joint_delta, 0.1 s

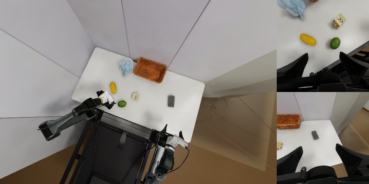R joints -5 2 -27 -6 65 2, 109 -329 263, 81 -12 -57, -12 -99 4, 100. L joints -36 50 -32 2 52 -3, 164 201 181, 36 -16 -92, -52 -85 -5, 100. Camera 127 -63 1081, 18 7 -98, 33 -94 0

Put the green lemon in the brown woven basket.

L386656492467415529500
